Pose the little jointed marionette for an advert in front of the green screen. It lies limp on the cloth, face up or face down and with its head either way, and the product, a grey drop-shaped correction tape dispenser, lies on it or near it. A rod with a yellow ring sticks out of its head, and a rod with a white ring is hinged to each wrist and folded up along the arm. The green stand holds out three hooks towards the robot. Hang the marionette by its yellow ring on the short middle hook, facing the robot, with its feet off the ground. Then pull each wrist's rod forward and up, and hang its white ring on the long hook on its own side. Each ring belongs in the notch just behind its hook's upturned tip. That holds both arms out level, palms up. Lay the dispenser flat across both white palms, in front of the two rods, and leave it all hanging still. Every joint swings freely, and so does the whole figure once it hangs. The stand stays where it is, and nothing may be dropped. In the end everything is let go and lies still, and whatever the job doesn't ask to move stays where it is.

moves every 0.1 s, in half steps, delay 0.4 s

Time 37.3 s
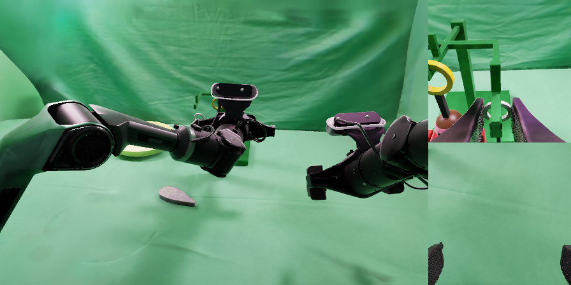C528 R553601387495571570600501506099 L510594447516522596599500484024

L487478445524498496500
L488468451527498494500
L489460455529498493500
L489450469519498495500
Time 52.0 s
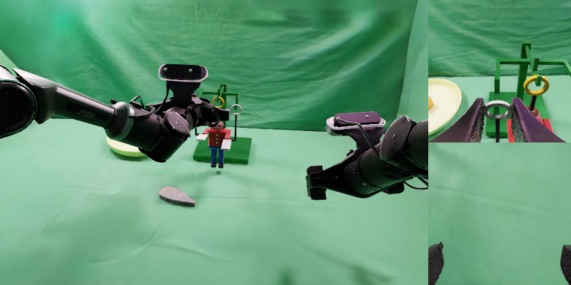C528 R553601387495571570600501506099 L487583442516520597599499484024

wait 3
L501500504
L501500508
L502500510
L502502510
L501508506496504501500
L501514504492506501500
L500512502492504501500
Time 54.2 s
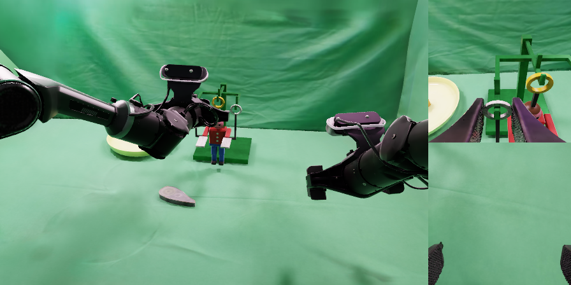C528 R553601387495571570600501506099 L487585444518524596598499482024

L498498500500500500510
hold
hold
hold
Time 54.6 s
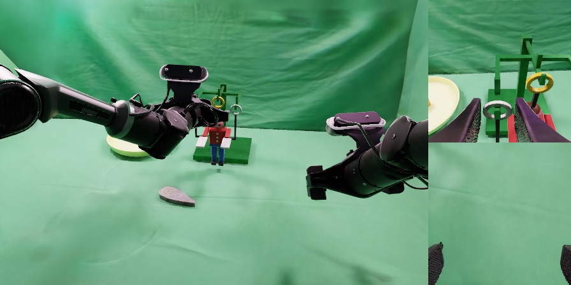C528 R553601387495571570600501506099 L487585444518524596598499482034

L496498476
L490496453
L487496431
L483496422
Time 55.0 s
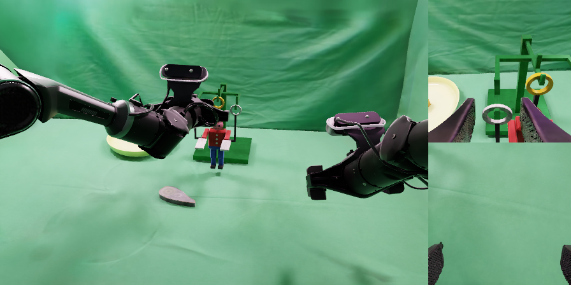C528 R553601387495571570600501506099 L487585444518524596598499482039

L481500418502502498500
L479504418499506496500
L481520446491518493510
L487530472485528494510
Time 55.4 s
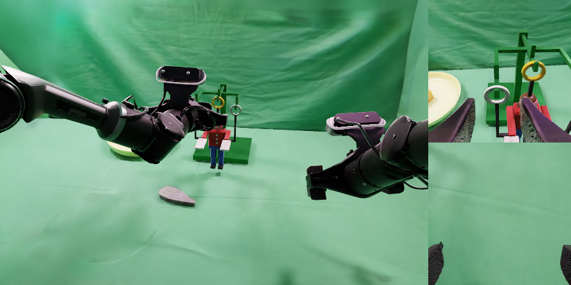C528 R553601387495571570600501506099 L486584437519524595598500481039

L496542490477536494514
L497550496471538497510
L499554494465536500514
L497556492462534504510
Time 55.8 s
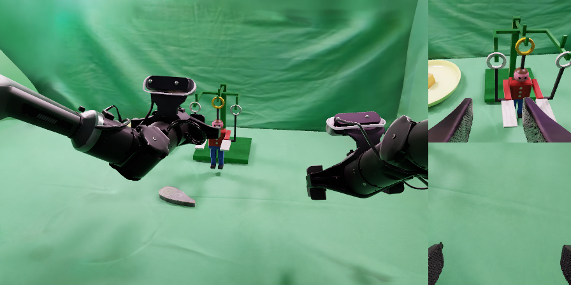C528 R553601387495571570600501506099 L483586425525527593597497475046

L495558493461528510514
L493558493460524515510
L493554495461520521514
L494554499462516526509
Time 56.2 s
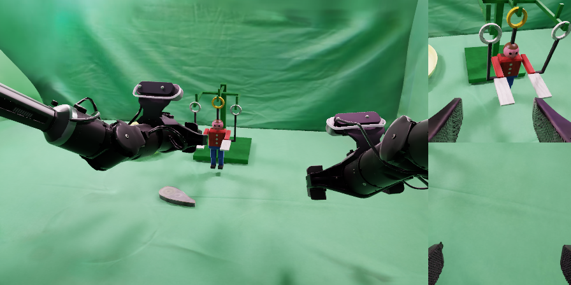C528 R553601387495571570600501506099 L482593424543541581590489458064

L492558499465512534513
L488562500466506540509
L484564503473502543512
L486562502478500540508
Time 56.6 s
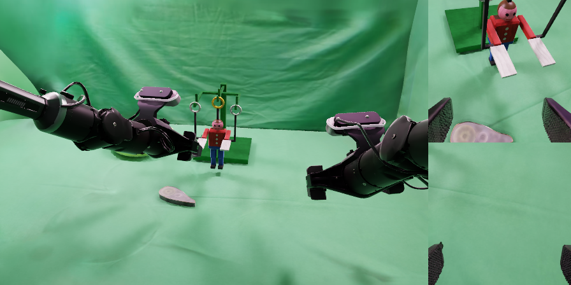C528 R553601387495571570600501506099 L481601423549560563585485449082

L490546502486498527500
L498540498492500515500
L502536500497500509500
L504534501
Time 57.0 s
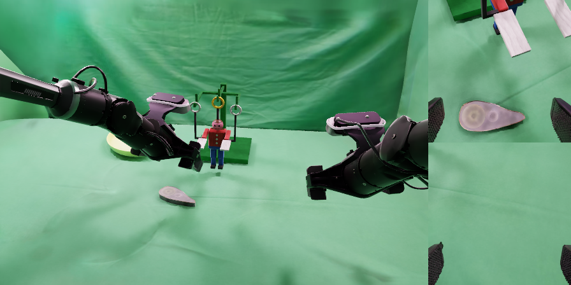C528 R553601387495571570600501506099 L479610423537579549585494447097

L504532501
L506530501
L506530501
L506530501
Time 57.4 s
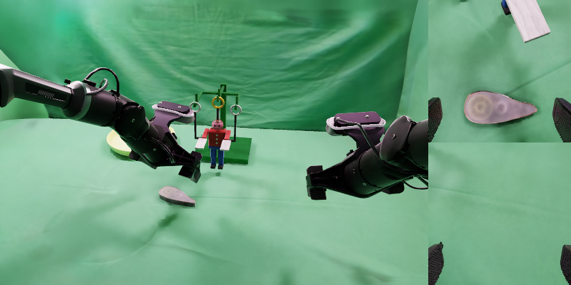C528 R553601387495571570600501506099 L477615422529584546585499448099

L506530499
L506524499
L506518499
L506512501
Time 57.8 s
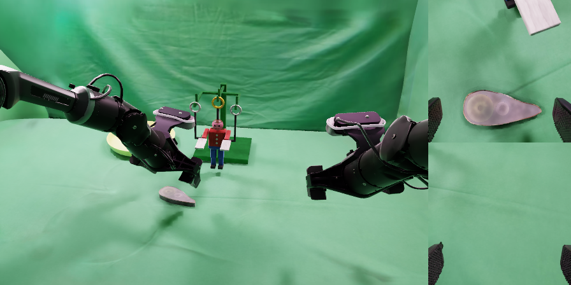C528 R553601387495571570600501506099 L477618422528584546585500448099

L506512501
L506510499
L504506499
hold
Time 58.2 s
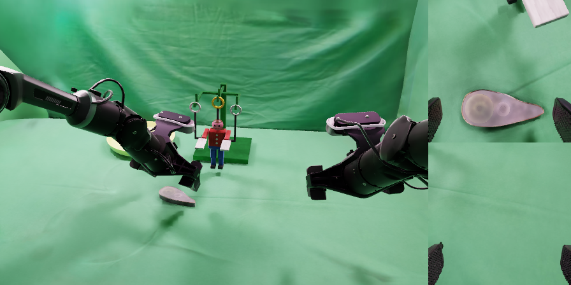C528 R553601387495571570600501506099 L477620422528584546586500448099

hold
hold
L500508498498502500500
L500514498
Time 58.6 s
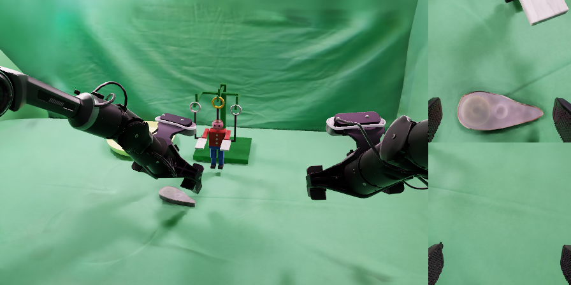C528 R553601387495571570600501506099 L478622422528584546585500448099

L500518498
L500520498
L500518498
L500518498500502500500
L500514498
L500508500
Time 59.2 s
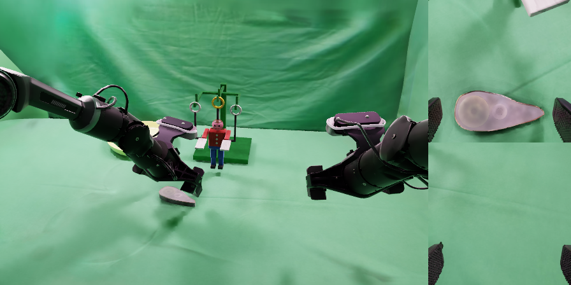C528 R553601387495571570600501506099 L478624422529585545584500446099

hold
hold
hold
L498506500
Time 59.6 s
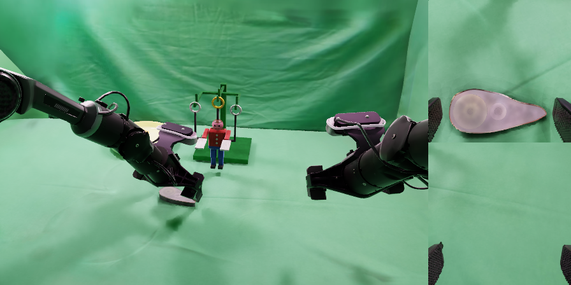C528 R553601387495571570600501506099 L478626422529585544584499447099

L498512500
L498514500
L498516500
L498516502
L498516502
L498510502
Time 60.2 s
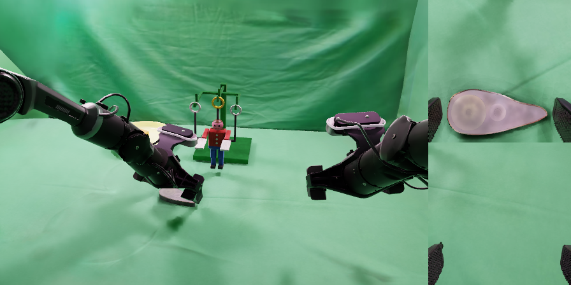C528 R553601387495571570600501506099 L478628422529585544584499446099

L498504502
hold
hold
L498500502500498498495
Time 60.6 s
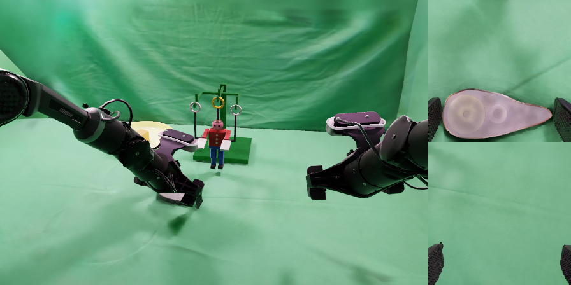C528 R553601387495571570600501506099 L478630421529585544584500445099

L498500500500498500495
L498500500500498500492
L498500500500498500492
L498500500500500500492
L498500498498500500492
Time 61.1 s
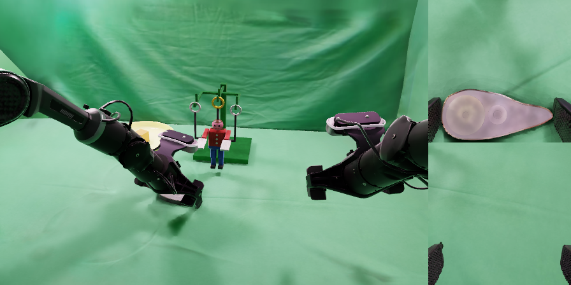C528 R553601387495571570600501506099 L478630422529585544584500445096

L500500498498500500495
L500500498500500500506
hold
hold
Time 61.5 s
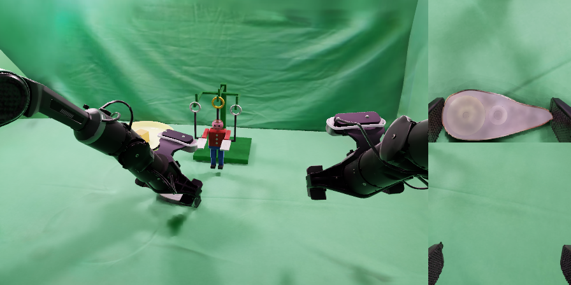C528 R553601387495571570600501506099 L478630422529585545584500446092

hold
hold
L498474500
L500446500
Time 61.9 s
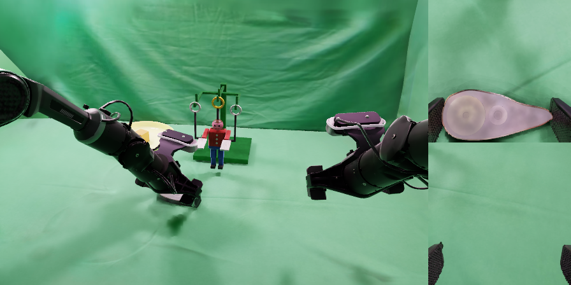C528 R553601387495571570600501506099 L478630422529585545584499446092

L510420488496496503500
L525398482496490501500
L546386474494478501500
L558386470494468503500
L556392483500460502500
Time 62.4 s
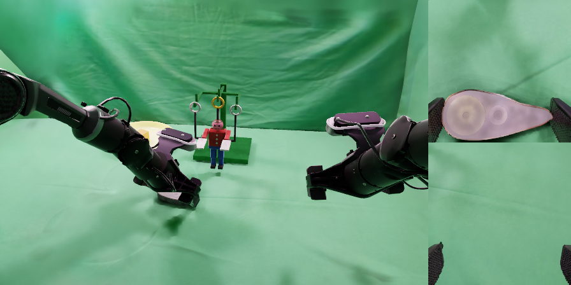C528 R553601387495571570600501506099 L477628421528586544584500446092

L552402498506456501500
L545422515508456499500
L538442524508458499500
L525466528506472501500
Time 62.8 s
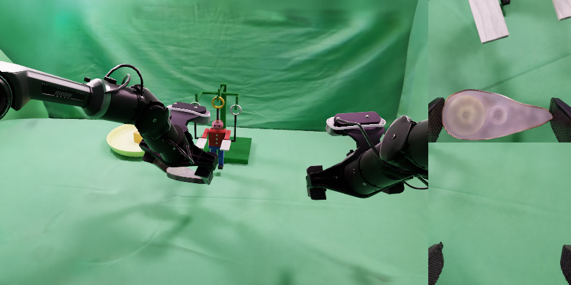C528 R553601387495571570600501506099 L485611417521587544590499457092

L513484528504484501500
L506494525502494502500
L504498524
L504496522
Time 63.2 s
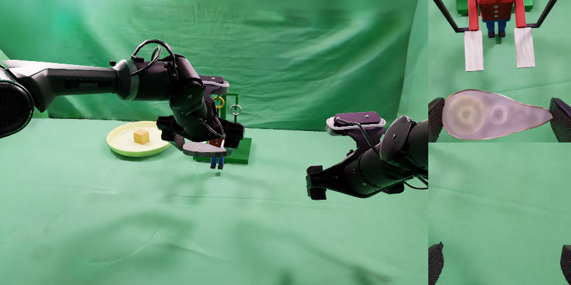C528 R553601387495571570600501506099 L493599420511585551598500478092

L502494522
L504494522
L503496518
L502496512
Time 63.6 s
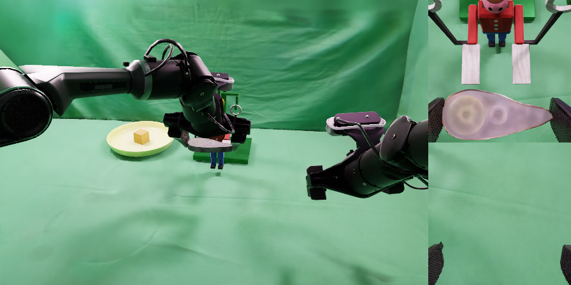C528 R553601387495571570600501506099 L495599423509585552599500483092

L501496506
L501494504
L500494502
L500494502
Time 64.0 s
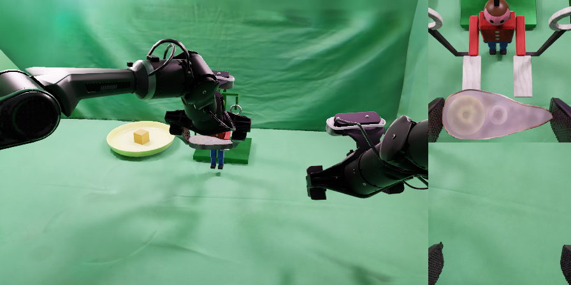C528 R553601387495571570600501506099 L495599426508584553599501483092

L500494502
L500494502
hold
hold
hold
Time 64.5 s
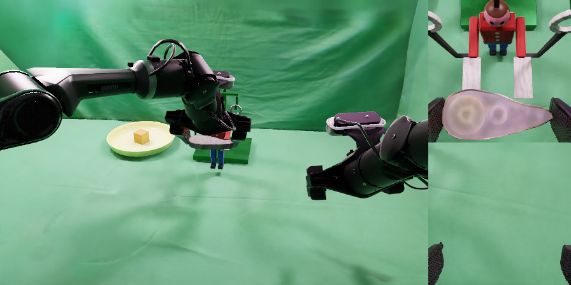C528 R553601387495571570600501506099 L495599426508584553599501483092

hold
L504502514
L506506525
L506506523
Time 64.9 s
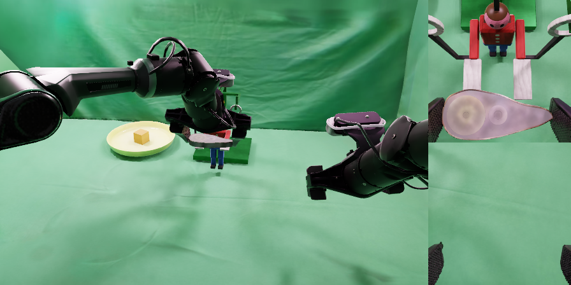C528 R553601387495571570600501506099 L495599427508584553599501483092

L504506522
L505504521
L507504521
L505502515
L504506512500498500500
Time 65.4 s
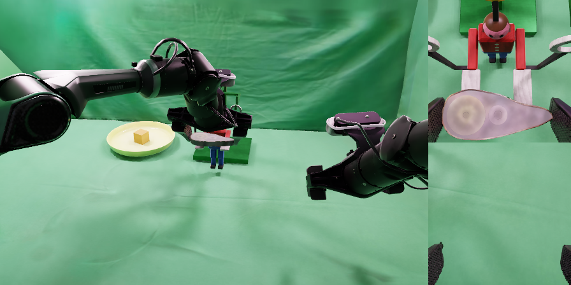C528 R553601387495571570600501506099 L496600430508584553599501483092

L504506512
L504506510
L501510506
L501512504
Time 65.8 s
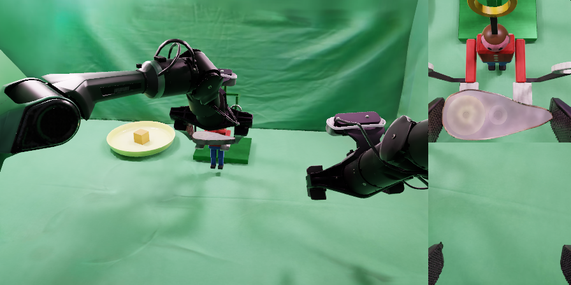C528 R553601387495571570600501506099 L497600433508585553599501483092

L500508502
L500506502
L502504502
L502504502
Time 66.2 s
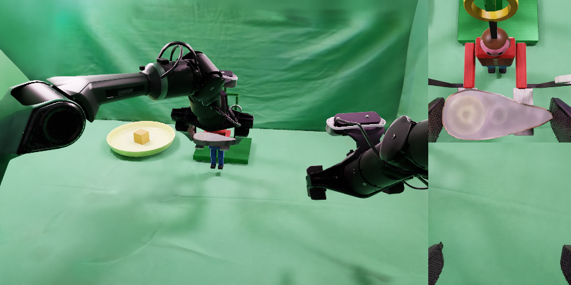C528 R553601387495571570600501506099 L497602434508585553599501484092

L502504502
L502504502
hold
hold
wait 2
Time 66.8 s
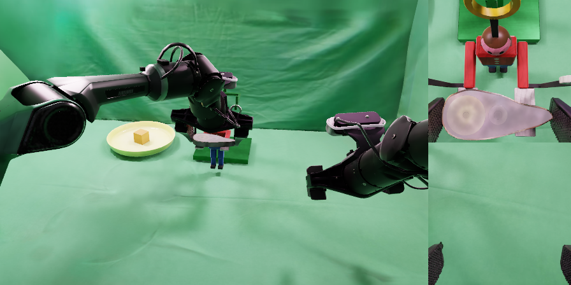C528 R553601387495571570600501506099 L497603434507585552599502484092

hold
hold
hold
L500500498500500500514
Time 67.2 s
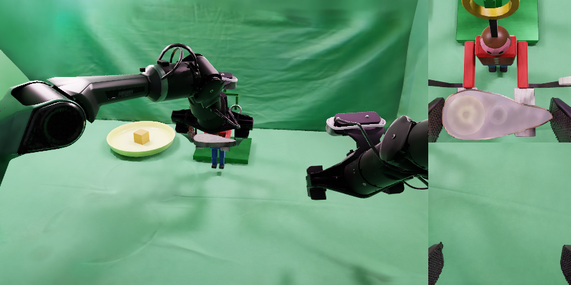C528 R553601387495571570600501506099 L497603435508585553599501484092

L500500498500500500508
L500500498500500500506
L502496500
L502494500
L500494502
L500488498
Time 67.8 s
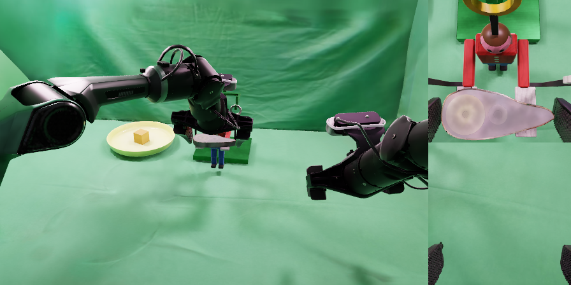C528 R553601387495571570600501506099 L497604434508585552599501484099

L499482492
L498476488
L496470486
L494456473510500498500
L492442461518500497500
L491420445532500495500
L494404440541502491500
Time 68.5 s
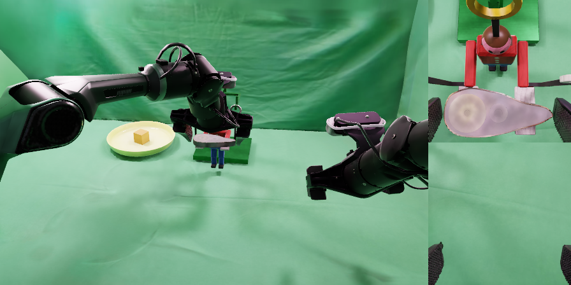C528 R553601387495571570600501506099 L497602434508584553599500484099

L494394436549502488500
L494392436551502488500
L495426456535500490500
L498460478517500495500
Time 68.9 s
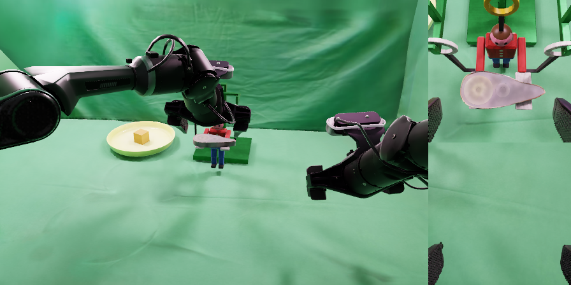C528 R553601387495571570600501506099 L495592428508578562599502485099

L499488494
hold
hold
hold
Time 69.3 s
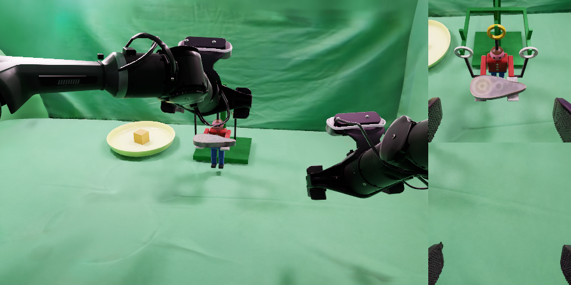C528 R553601387495571570600501506099 L495577419513561578599500483099

hold
hold
hold
hold
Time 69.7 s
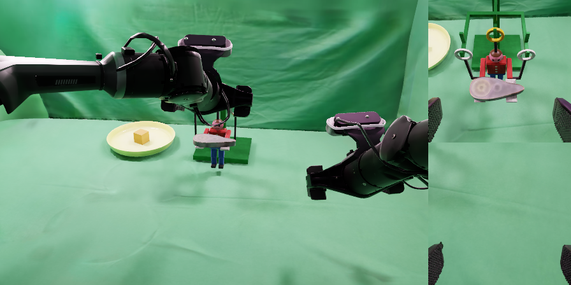C528 R553601387495571570600501506099 L495576419514560579599500483099

hold
hold
hold
hold
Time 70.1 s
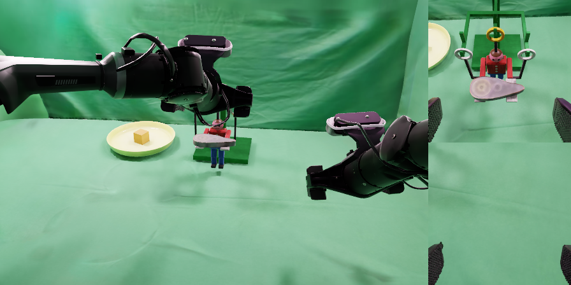C528 R553601387495571570600501506099 L495576419514560579599500483099

hold
hold
hold
hold
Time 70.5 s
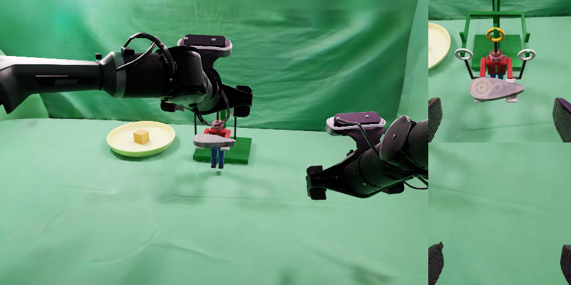C528 R553601387495571570600501506099 L495576419514560579599500483099

done
